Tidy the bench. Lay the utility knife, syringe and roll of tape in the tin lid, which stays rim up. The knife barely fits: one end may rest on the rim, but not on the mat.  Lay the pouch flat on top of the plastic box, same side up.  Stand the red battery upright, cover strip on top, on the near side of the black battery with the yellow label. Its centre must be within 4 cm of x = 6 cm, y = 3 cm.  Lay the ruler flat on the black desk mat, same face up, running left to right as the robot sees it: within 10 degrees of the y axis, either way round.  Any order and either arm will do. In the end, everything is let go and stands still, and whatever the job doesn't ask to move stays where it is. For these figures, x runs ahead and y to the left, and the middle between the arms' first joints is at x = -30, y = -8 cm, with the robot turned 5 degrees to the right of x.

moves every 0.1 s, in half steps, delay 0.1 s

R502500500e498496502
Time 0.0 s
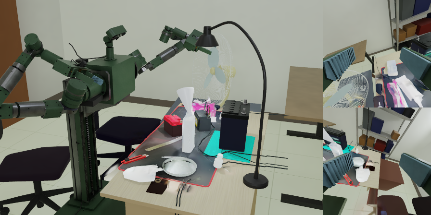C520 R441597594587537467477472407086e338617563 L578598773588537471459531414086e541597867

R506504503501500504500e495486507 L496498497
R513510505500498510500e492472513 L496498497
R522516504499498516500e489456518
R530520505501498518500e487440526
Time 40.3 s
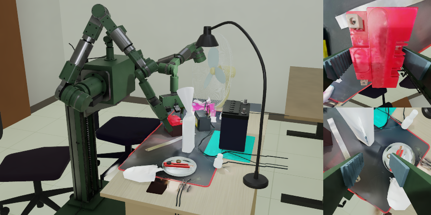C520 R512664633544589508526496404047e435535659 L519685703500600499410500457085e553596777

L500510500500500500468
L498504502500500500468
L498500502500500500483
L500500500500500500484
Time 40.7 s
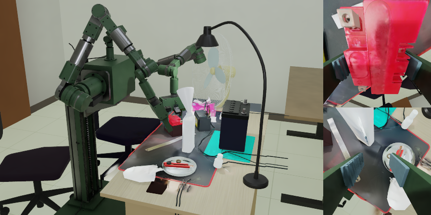C520 R512664633544589508526496404047e435535659 L519687703500600499410500457070e553596777

L500500500500500500484
L500500500500500500484
L504486503
L507470507500504500490
L516470515502508500490
L523470517500510500490
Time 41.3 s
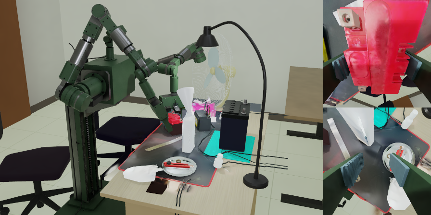C520 R512664633544589508526496404047e435535659 L520684705499600501408500461070e553595779

L525472521500510500490
L527472521498510500490
L516484511498506500490
L506494503
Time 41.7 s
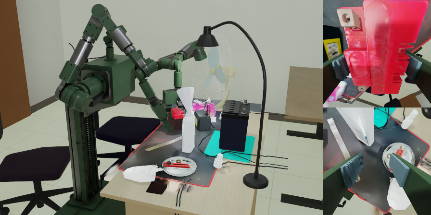C520 R512664633544589508526496404047e435535659 L525679709500600501406500467070e555594784

hold
hold
hold
L502504523502512500490e512518521
L508514579502540502490e536560570
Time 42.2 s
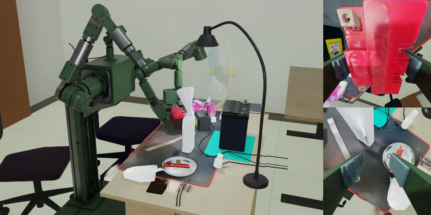C520 R512664633544589508526496404047e435535659 L525679710499600500405500469070e556596787

L515522619500556500490e547590610
L516520599498542500490e533578596
L508510542500518500490e512536543
L503502507
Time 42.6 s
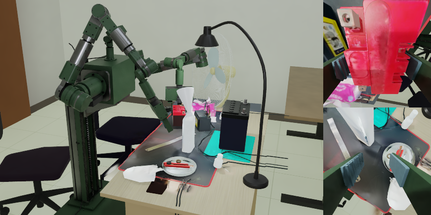C520 R512664633544589508526496404047e435535659 L527682728500600501400500499070e562608802

hold
hold
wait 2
L500508500
L500518500
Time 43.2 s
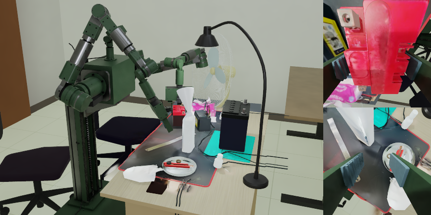C520 R512664633544589508526496404047e435535659 L527683728500600501400500500070e562609803

L500520500
L500518500
L500516500
L500514500
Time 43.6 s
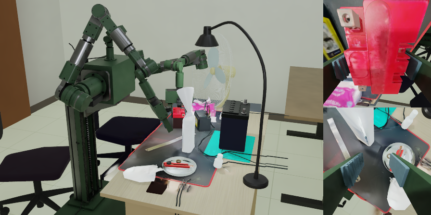C520 R512664633544589508526496404047e435535659 L527687729500600501400500501070e562611803

L500506498498500500518
L500500500498500500518
L500500500500500500511
hold
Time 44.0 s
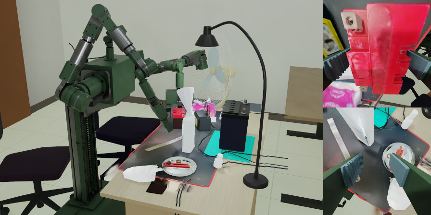C520 R512664633544589508526496404047e435535659 L528687728500600500400500500087e562611803

L500476500
L500452502
L500424510
L500406520
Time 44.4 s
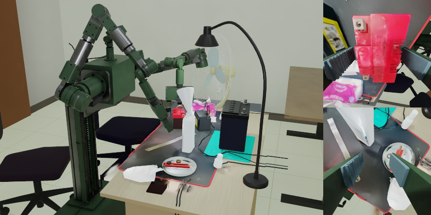C520 R512664633544589508526496404047e435535659 L527678729500600500400500500087e562606806

L503408547
L505418572
L507422583
L507422583
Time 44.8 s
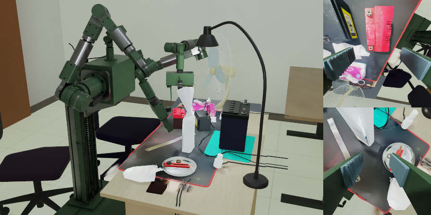C520 R512664633544589508526496404047e435535659 L528661739500600500400500500087e560598815

L505434570
L504446558
L502472531
L501492508
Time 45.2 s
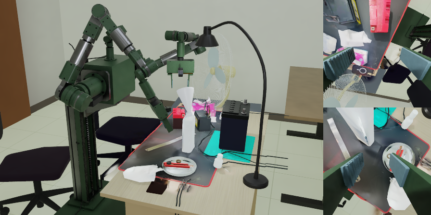C520 R512664633544589508526496404047e435535659 L530648753500600499400500500087e557593828

hold
hold
R502502502e500500498
R506508511501496496500e505498485
R514518521501494494500e513496464
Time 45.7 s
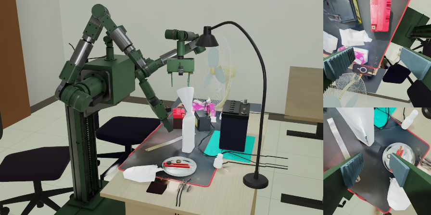C520 R513664634545589508528495404047e436535656 L530648753500600499400500500087e556593830

R519526530503494492500e520496445
R518530536503492492500e525498429
R513532539503492492500e529502418
R509532540501492494500e531506408
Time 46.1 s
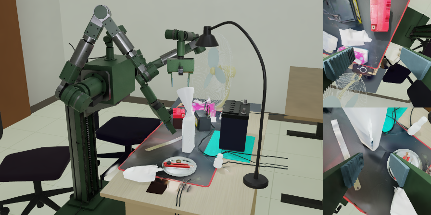C520 R516669640549586512533494406047e440535646 L530648753500600500400500500087e556593830

R501534537500496498500e533512400
R489534537498494502500e531520396
R479530537495492505500e529526398
R464530532495498513500e528532393
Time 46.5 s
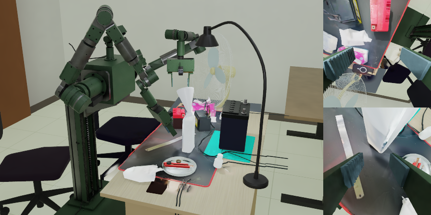C520 R516676647550586513538491408047e446538626 L530648753500600500400500500087e556593830

R454524530497494516500e523534398
R449516523497492518500e517536410
R447510521497490518500e513536419
R448506517499490518500e509534430
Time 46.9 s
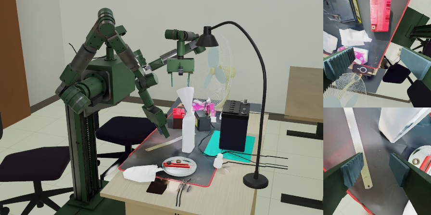C520 R505680653537592511545493411047e451545605 L530648753500600500400500500087e556593830

R455504514499490516500e506530444
R465500512500494512500e505522460
R479500506501496506500e502514478
R493500503e500506490
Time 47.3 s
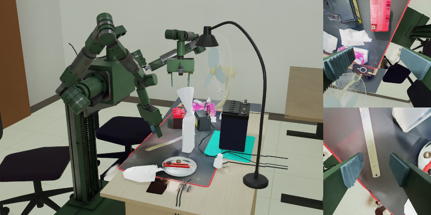C520 R498681655529595512551496414047e452550597 L530648753500600500400500500087e556593830

hold
hold
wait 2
R515512509497494504500e526516503
R544544535494480511500e581554511
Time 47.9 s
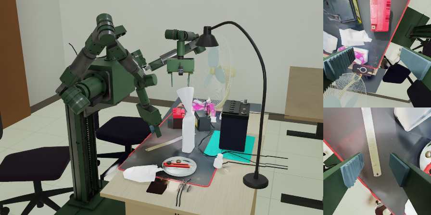C520 R498682656527595513553496415047e456554596 L530648753500600500400500500087e556593830

R560570558495470517500e618588522
R541564552497476516500e596580520
R513532527501490508500e543538510
R499508508
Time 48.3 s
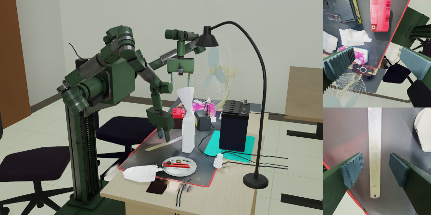C520 R507692665517598513565499424047e470564598 L530648753500600500400500500087e556593830

hold
hold
hold
R500508502500502500500
R500518502498504502500
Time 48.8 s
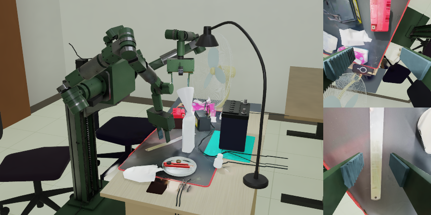C520 R507693665516598514565500424047e471565599 L530648753500600500400500500087e556593830

R500514502
R500512502
R500514502
R500512502
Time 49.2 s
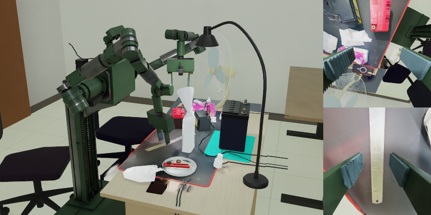C520 R507696666516598512565499424047e473566601 L530648753500600500400500500087e556593830

R500508502
R500506500
R500506500
R502504500
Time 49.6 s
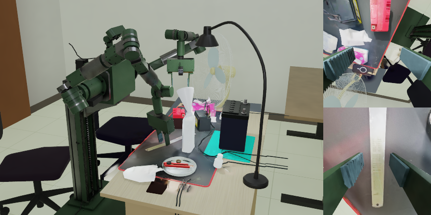C520 R507697666516598512565499424047e474567602 L530648753500600500400500500087e556593830

R500504500
R500506500
R500504500500500500461
R500500500500500500461
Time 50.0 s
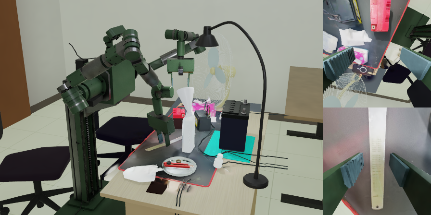C520 R507698666516598513565500424032e475567603 L530648753500600500400500500087e556593830

R500500500500500500477
R500500500500500500484
R500500500500500500484
R500500500500500500484
R500478500
R500456500
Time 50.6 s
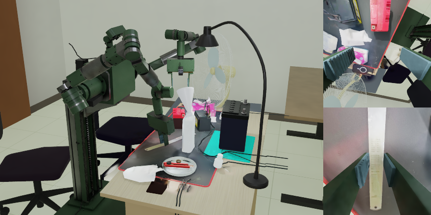C520 R507698666516598512565499424026e474567602 L530648753500600500400500500087e556593830

R502470500
R502492500
hold
hold
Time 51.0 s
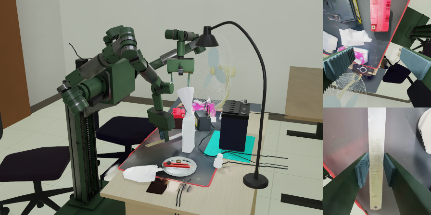C520 R507693666516598513564499424026e472565600 L530648753500600500400500500087e556593830

R495500495500494500490
R490500490500486500490
R484502487502480500490
R481502484502474500490
R479502482500474500490
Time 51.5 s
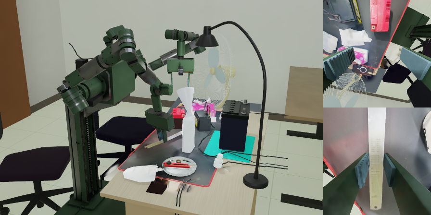C520 R504693663514598515575500434026e470567594 L530648753500600500400500500087e556593830

R481500484500474500490
R481500484502472500490
R481502484502474500490
R481502482502474500490
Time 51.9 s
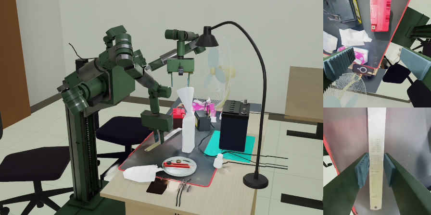C520 R500693661511598518586500449026e468570587 L530648753500600500400500500087e556593830

R481502482500474500490
R483502485500476500490
R484502487500478500490
R489510492502488500490
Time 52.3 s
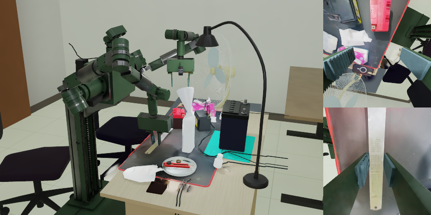C520 R496694657507598519595500469026e466574580 L530648753500600500400500500087e556593830

R494518497
R498520498
R498516500
R500508500500498500521
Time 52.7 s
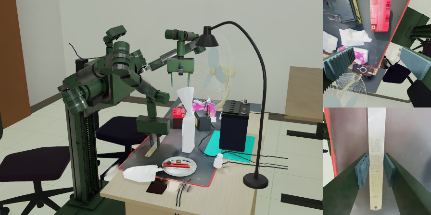C520 R495697656506598520595500470026e466577579 L530648753500600500400500500087e556593830

R500502500500498500521
R500500500500500500513
hold
R498476500
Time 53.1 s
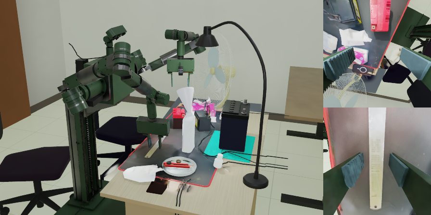C520 R495698656506598520596500471046e465576578 L530648753500600500400500500087e556593830

R498454498
R486434479500500500509
R473422460500500500509
R465418447500502498515
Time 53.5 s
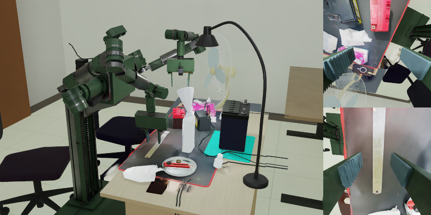C520 R493688653506598520596500471053e458573575 L530648753500600500400500500087e556593830

R460418442500502498512
R458420441500502500515
R458420441500502500512
R466430451500500498511
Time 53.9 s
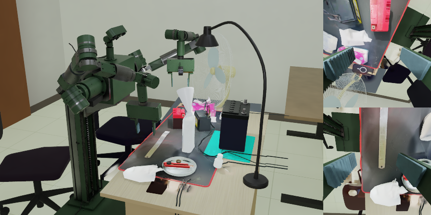C520 R484671641506598520596500471076e437569564 L530648753500600500400500500087e556593830

R473442460500500498508
R486470479
R497492493
hold
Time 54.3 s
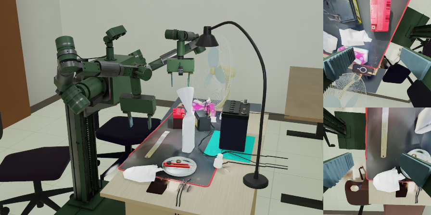C520 R479661635506598520596500471085e423569559 L530648753500600500400500500087e556593830

hold
hold
hold
hold
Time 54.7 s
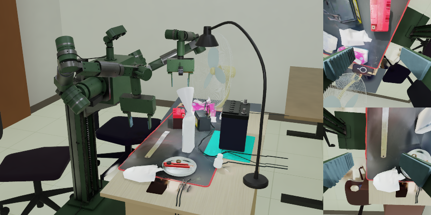C520 R479661635506598520596500471085e423569559 L530648753500600500400500500087e556593830

hold
hold
hold
hold
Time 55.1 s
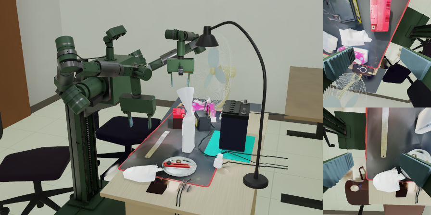C520 R479661635506598520596500471085e423569559 L530648753500600500400500500087e556593829

hold
hold
hold
hold
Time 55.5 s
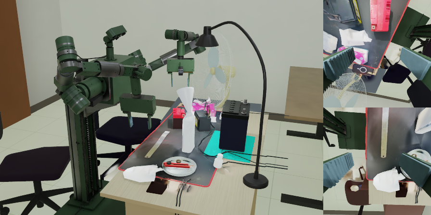C520 R479661635506598520596500471085e423569559 L530648753500600500400500500087e556593829

done
